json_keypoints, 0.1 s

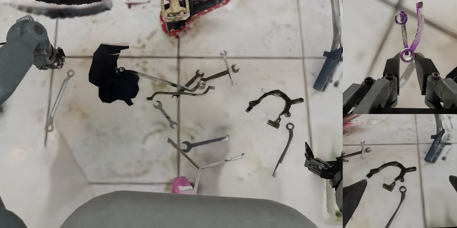R 309 -378 234, 82 9 -57, 12 -99 1, 101. L 543 419 56, 16 5 -99, 48 -87 3, 18. Camera 103 15 1196, 25 2 -97, 7 -100 0
{"right": {"points": [211.0, -389.4, 301.9, 302.0, -317.8, 233.5, 316.3, -438.4, 234.2]}, "left": {"points": [524.0, 413.2, 174.1, 552.3, 402.6, 56.4, 533.8, 436.1, 55.2]}}

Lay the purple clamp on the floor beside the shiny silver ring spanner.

{"left": {"points": [526.8, 424.7, 148.5, 549.4, 423.1, 30.3, 539.7, 440.6, 29.9]}}
